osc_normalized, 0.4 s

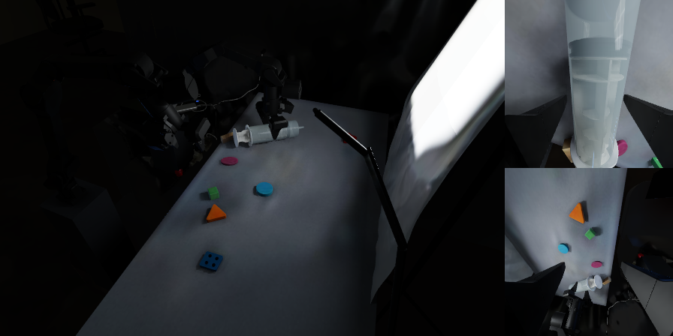R 369 -98 208, 23 26 -94, -97 3 -23, 86. L 474 280 42, 4 -6 -100, 65 -75 8, 86. Camera 778 -620 698, -29 69 -67, 92 39 0

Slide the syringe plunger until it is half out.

[-0.007, 0.148, -0.035, 0.050, 0.090, -0.109, -1.00, 0.004, 0.000, -0.013, 0.005, 0.009, -0.008, 0.31]
